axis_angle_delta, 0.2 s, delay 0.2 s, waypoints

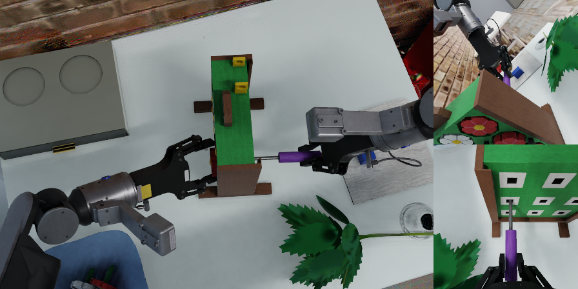R 350 -200 115, 15 60 -79, 97 -23 1, 17. L 386 -36 118, 15 -92 -35, -69 15 -71, 58. Camera 157 14 980, 28 -8 -96, -28 -96 0

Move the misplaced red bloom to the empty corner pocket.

right position: 0.1 0.9 0.0; rotation: 0.29 0.29 -0.91 0.5; gripper: 0.0
left position: 0.0 0.0 0.0; rotation: -0.87 0.32 -0.38 0.1
